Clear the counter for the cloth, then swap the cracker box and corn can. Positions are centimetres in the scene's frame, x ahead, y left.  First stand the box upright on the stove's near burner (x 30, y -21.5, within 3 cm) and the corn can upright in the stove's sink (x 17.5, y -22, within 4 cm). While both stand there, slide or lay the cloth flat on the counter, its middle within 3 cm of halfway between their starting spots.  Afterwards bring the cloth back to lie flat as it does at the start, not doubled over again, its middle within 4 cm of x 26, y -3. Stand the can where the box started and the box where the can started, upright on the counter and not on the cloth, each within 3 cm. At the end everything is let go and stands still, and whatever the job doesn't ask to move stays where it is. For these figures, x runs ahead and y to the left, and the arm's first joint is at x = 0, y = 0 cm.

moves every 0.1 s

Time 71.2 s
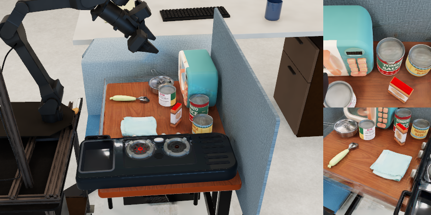C536 R494635520575566509511501401086

R503510499500505501482
R507521497501509503482
R512538495501516505494
R515548493501521506506
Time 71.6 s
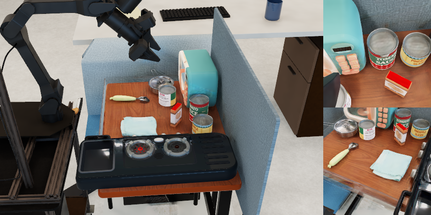C536 R498646519572569498496502400069

R517557494501524507500
R518560492502526508500
R516557493504524513500
R515552494506522517500
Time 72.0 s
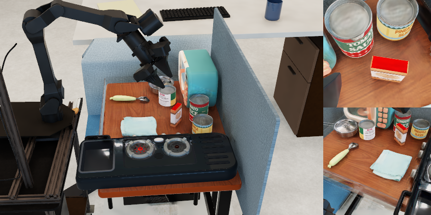C536 R504669516556580478462501408067

R511536496502516507500
R508525497496512495500
R504512498496506494500
R502504499499502498500
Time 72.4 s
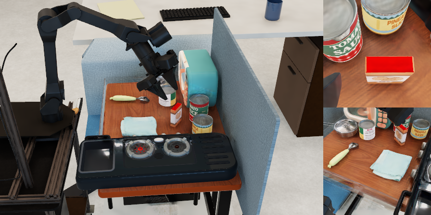C536 R506678515553579468449499414067

hold
R501498501
hold
hold
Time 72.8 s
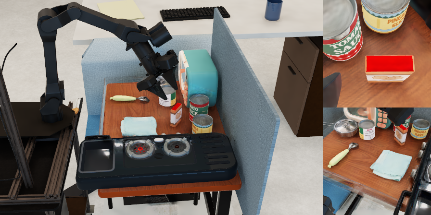C536 R507678515553579469449500414067

hold
R502508496
R505517494
R508525492500499500500
R510528493
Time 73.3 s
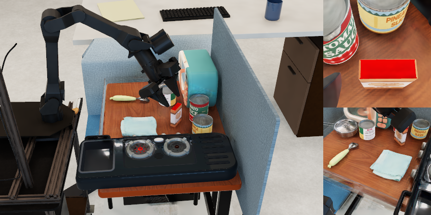C536 R509685513553579469450500414067

R509525494
R508520495
R506514497
R505512498
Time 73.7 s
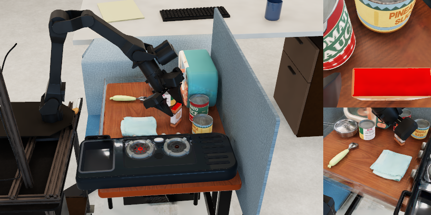C536 R512692511553579469450500414067

R502507499500500500467
R500503500500500500467
R500501500500500501481
R500501500500500501490
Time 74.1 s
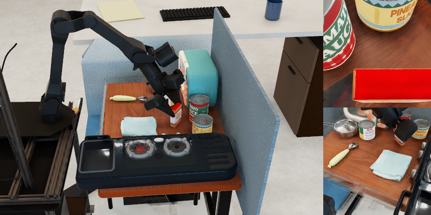C536 R512694511553579469450500414044

R500500500500500500490
R500500500500500500490
hold
R500490500
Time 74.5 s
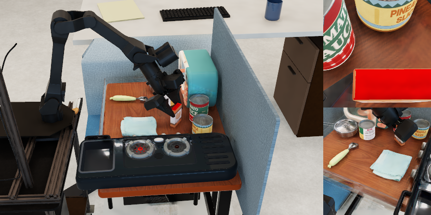C536 R512693511553579469450500414044

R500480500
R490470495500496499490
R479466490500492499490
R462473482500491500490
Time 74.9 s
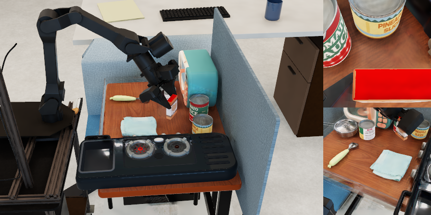C536 R506682508555579473456500410044

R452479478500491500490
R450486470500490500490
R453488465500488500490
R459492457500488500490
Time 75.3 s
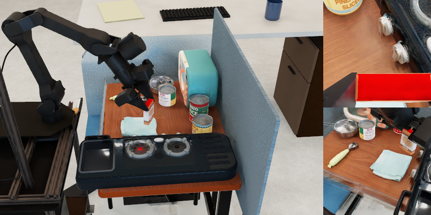C536 R487676495558579481468501405037

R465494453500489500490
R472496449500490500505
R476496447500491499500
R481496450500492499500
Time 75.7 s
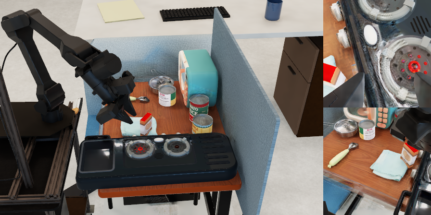C536 R476674474560579490481502402035

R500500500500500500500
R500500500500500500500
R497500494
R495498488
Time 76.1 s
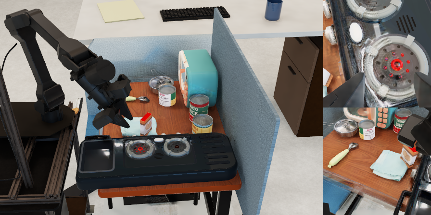C536 R475674471561579491483502402034

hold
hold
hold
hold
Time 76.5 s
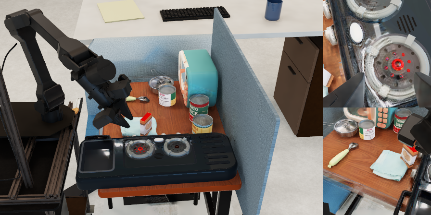C536 R475674471561579490482502402034

R504500509501503503533
R507500517502506507533
R510501529504512512520
R512501537505515515500
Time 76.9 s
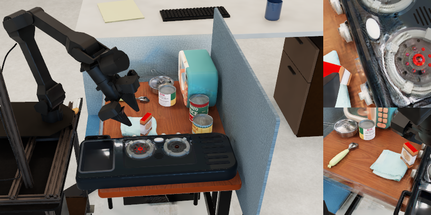C536 R478675480549586488472502404069

R514501541506516516500
R513502538505515515500
R510501529504511511500
R507500520503508508500
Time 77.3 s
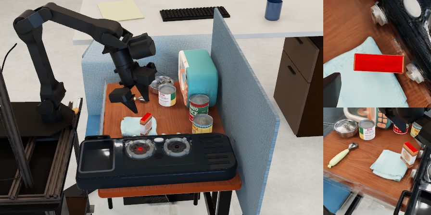C536 R483675494530594486455501411068

R503500508501504504500
R501500503
hold
hold
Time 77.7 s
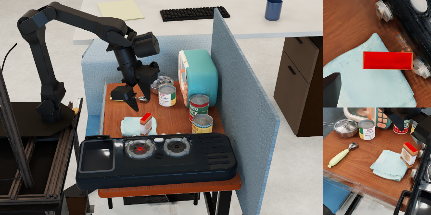C536 R484675495528595486452501412068

hold
R502508498
R504516498
R506526498
R507530498500501500500
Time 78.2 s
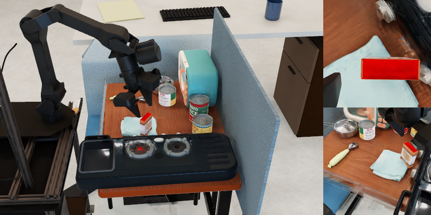C536 R485682495528595486452501412068

R505527498
R503521498
R503515498
R503513499
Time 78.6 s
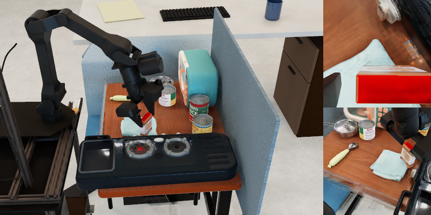C536 R487691494527595486452501412068

R501507499500500500466
R500503499500500500466
R500500500500500500480
R500500500500500500490
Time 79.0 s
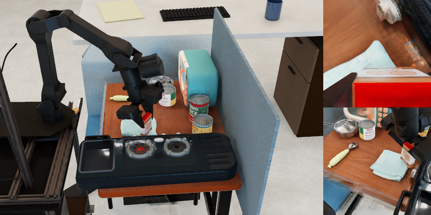C536 R487692494527595486452501412044

R500500501500500500490
R500500500500500500490
R500490500
R500481500
R501465500500495499490
R500457499500490500490
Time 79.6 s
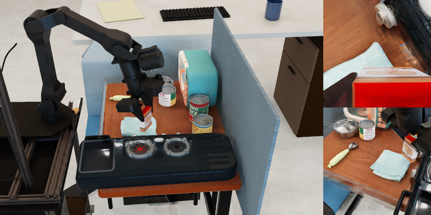C536 R487683494528595486456500410044

R496461481500484500490
R493470464500480500490
R490487450500479500490
R489498446500481500490
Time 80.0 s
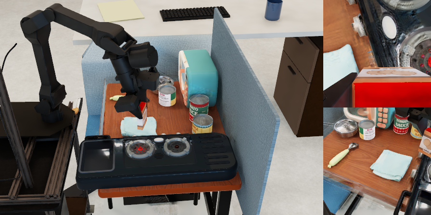C536 R484673478530595495480501402044

R489505450500484500490
R491503456500486499490
R494502469500490500490
R496501478500492500490
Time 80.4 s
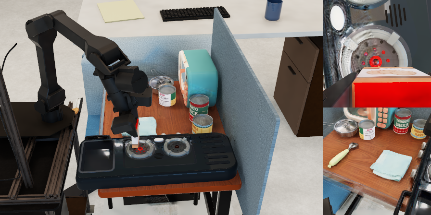C536 R481675462531595501497502400044

R499500491500496500490
R500500496
hold
hold
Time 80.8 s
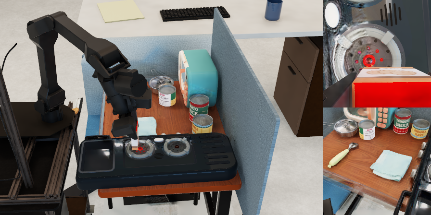C536 R481675461530595502500502400044

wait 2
R507505498
R514510495
R513514495
R508515497
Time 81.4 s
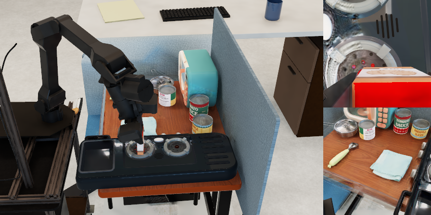C536 R485679460531595502500502400044

R503514499
R501511500
R500506500500500500522
R500503500501500500522
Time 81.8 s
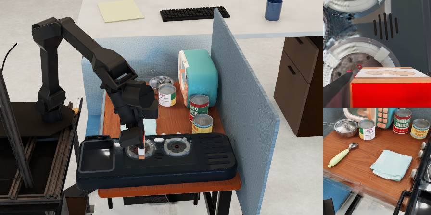C536 R485682459531595502500502400059

R499502501501500500516
hold
hold
hold
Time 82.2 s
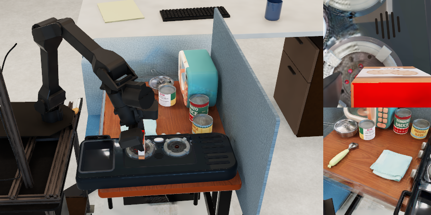C536 R485683459531595502500503400067

hold
R500488500
R500476500
R504469515499506499519
R506469530499512497519
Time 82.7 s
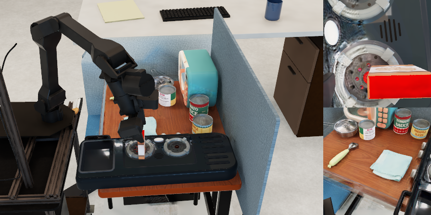C536 R486674463532595500495502400082

R510479551499513497509
R511489561499512498500
R512496567500509498500
R511498566500508498500
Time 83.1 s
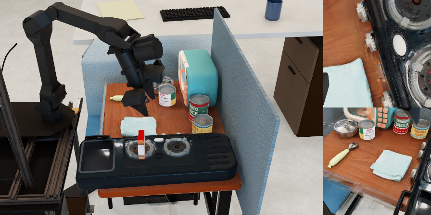C536 R490669487534594494480501402085

R511499566499508498500
R512500567499508499500
R512502566499509498500
R512504566499509498500
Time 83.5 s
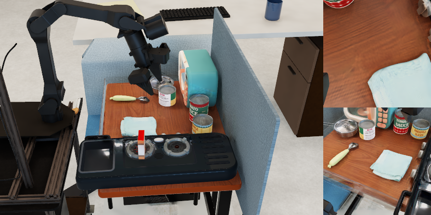C536 R495669514535593488469499405085

R512509565499510498500
R513512565500511498500
R511519557499511498500
R510523550499512497500
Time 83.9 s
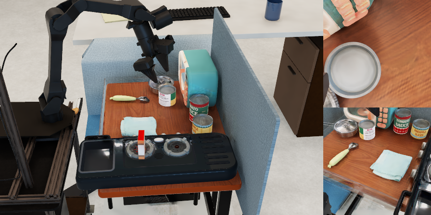C536 R499675539536591481455499411085

R506523534499510497500
R504520522500508498500
R503511508500505499500
R501503502
